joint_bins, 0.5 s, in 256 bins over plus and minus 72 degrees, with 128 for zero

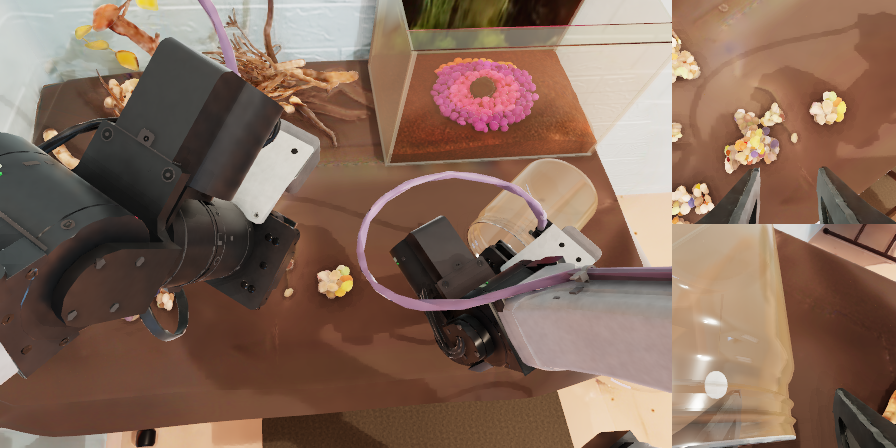R joints 27 87 22 -17 56 78, 232 -270 39, 44 -70 -56, -84 -55 4, 47. L joints -40 72 56 -44 -2 -3, 244 36 170, 41 -29 -87, -59 -81 -1, 28. Camera 52 3 554, 46 -8 -88, -9 -99 4

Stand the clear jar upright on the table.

128 128 128 128 128 128 134 128 128 128 128 128 128 81
